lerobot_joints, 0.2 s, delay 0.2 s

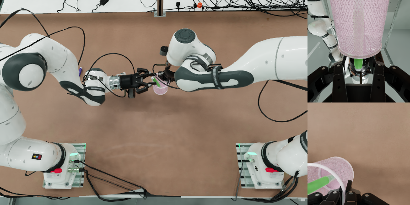R joints 25 16 29 -116 -5 135 56, 362 -35 180, 0 11 -99, -2 -99 -11, 6. L joints -9 33 -19 -135 -115 89 -8, 360 38 221, -2 -96 26, 100 -2 0, 46. Camera -48 31 1044, 33 1 -95, 0 -100 -1
{"right_j1.pos": 24.9, "right_j2.pos": 16.4, "right_j3.pos": 28.6, "right_j4.pos": -116.3, "right_j5.pos": -5.4, "right_j6.pos": 135.1, "right_j7.pos": 56.3, "right_grip.pos": 7, "left_j1.pos": -8.7, "left_j2.pos": 32.8, "left_j3.pos": -19.2, "left_j4.pos": -135.1, "left_j5.pos": -114.8, "left_j6.pos": 88.5, "left_j7.pos": -8.3, "left_grip.pos": 52}

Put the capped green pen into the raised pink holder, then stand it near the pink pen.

{"right_j1.pos": 24.9, "right_j2.pos": 16.4, "right_j3.pos": 28.6, "right_j4.pos": -116.3, "right_j5.pos": -5.4, "right_j6.pos": 135.1, "right_j7.pos": 56.3, "right_grip.pos": 0, "left_j1.pos": -8.7, "left_j2.pos": 32.0, "left_j3.pos": -19.1, "left_j4.pos": -135.7, "left_j5.pos": -114.9, "left_j6.pos": 89.0, "left_j7.pos": -8.6, "left_grip.pos": 51}
